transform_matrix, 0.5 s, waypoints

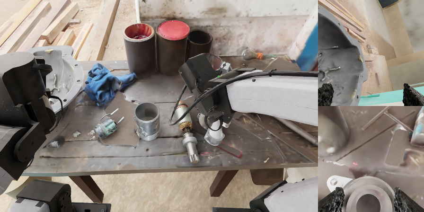R 299 -161 92, 58 -33 -75, -53 -85 -3, 53. L 249 316 254, 79 59 -18, 39 -24 89, 72. Camera -90 -7 567, 62 3 -78, 4 -100 -1
right matrix: 0.620 -0.530 0.578 0.299 -0.414 -0.847 -0.332 -0.161 0.666 -0.034 -0.745 0.092; gripper: 0.053
left matrix: -0.479 0.390 0.786 0.249 0.769 -0.245 0.590 0.316 0.423 0.888 -0.183 0.254; gripper: 0.072

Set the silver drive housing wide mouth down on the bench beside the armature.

right matrix: 0.539 -0.586 0.605 0.306 -0.373 -0.810 -0.453 -0.180 0.755 0.019 -0.655 0.076; gripper: 0.013
left matrix: -0.480 0.389 0.786 0.249 0.769 -0.245 0.590 0.316 0.422 0.888 -0.182 0.254; gripper: 0.073
